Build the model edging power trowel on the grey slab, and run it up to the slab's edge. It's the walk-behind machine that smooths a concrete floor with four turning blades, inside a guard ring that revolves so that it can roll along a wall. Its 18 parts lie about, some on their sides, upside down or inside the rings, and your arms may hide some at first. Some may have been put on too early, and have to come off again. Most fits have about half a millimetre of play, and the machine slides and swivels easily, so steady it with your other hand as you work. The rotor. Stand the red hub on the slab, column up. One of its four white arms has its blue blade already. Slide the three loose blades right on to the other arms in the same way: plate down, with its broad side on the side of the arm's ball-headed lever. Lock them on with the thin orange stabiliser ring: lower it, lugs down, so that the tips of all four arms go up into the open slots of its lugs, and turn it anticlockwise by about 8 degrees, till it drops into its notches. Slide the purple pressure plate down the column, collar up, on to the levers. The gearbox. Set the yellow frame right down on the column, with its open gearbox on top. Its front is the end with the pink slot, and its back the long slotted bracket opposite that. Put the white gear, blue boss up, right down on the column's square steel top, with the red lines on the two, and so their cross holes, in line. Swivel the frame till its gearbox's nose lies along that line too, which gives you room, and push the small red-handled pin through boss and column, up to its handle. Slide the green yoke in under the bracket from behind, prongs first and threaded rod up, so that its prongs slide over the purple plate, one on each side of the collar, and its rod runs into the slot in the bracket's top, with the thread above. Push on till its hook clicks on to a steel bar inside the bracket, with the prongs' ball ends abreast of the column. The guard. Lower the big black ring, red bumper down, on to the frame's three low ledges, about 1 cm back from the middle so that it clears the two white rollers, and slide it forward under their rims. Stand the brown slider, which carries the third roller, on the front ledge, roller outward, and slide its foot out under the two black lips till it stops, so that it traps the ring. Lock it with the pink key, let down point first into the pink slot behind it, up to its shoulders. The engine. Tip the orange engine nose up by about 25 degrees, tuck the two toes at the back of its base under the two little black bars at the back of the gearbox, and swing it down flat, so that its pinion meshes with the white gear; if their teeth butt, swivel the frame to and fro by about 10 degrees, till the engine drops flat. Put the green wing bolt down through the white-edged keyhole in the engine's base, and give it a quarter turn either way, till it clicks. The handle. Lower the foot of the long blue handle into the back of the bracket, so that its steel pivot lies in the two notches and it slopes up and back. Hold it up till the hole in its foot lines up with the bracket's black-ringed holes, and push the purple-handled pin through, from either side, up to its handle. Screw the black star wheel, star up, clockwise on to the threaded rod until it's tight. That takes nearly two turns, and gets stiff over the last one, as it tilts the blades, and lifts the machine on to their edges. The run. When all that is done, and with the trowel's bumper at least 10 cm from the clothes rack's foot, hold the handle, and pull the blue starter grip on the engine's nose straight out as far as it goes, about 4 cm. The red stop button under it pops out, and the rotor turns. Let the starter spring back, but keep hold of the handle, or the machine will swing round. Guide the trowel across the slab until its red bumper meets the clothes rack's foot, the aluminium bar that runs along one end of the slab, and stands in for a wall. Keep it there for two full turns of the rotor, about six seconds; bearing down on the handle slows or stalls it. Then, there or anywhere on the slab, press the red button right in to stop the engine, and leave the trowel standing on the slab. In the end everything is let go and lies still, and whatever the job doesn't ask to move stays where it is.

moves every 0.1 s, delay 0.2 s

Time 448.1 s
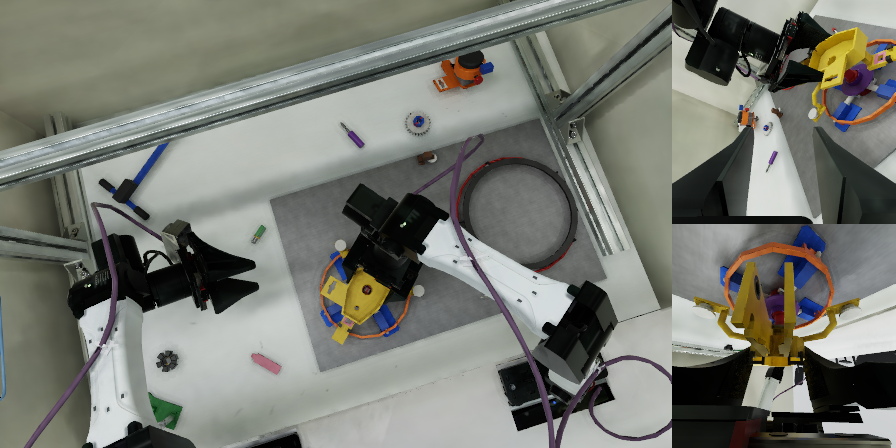C579 R515712263486596477585500448070 L467687267588532536496579439050

R501505500
R501504500
R501503500
R501502500
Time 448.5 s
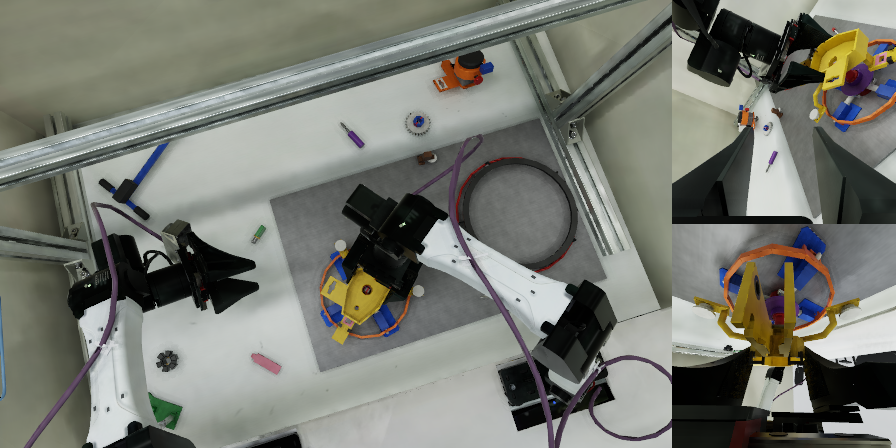C579 R515712263487596477585499448070 L467687267588532536496579439050

R501502500
R501502500
hold
hold
hold
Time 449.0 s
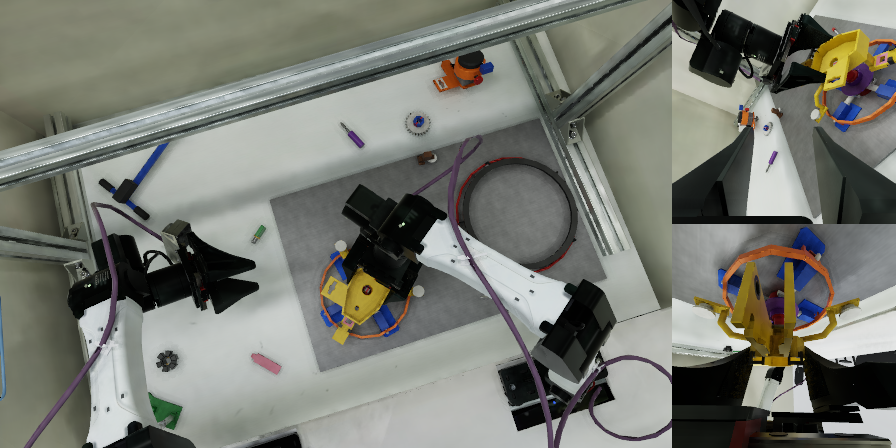C579 R515713263487596477585499448070 L467687267588532536496579439050

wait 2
R500501500
R500503500
R499507499
R499509499
R499508499
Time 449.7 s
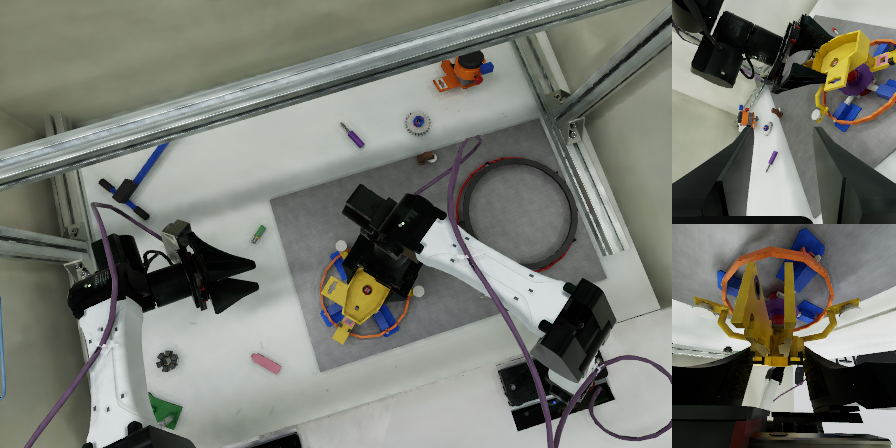C579 R515714263487596476585499447070 L467687267588532536496579439050

R499508499
R498508499501500501490
R498509498
R498508498
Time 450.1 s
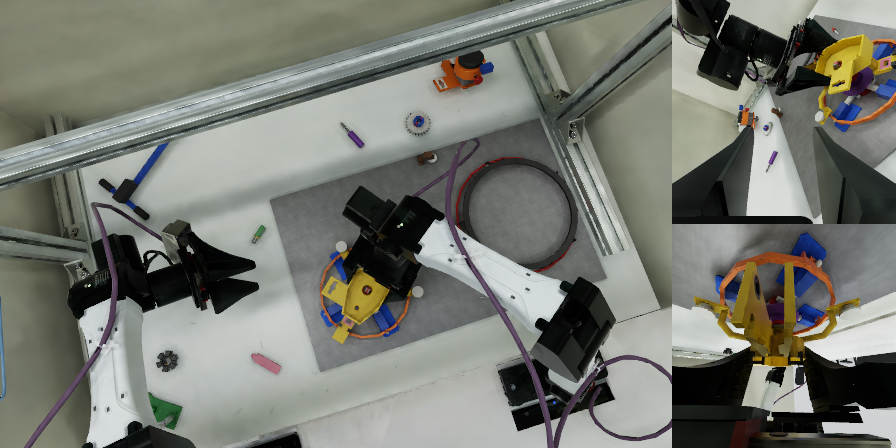C579 R515716263487596476585499447070 L467687267588532536496579439050

R498505498
R498501498
R498500498
R498500498
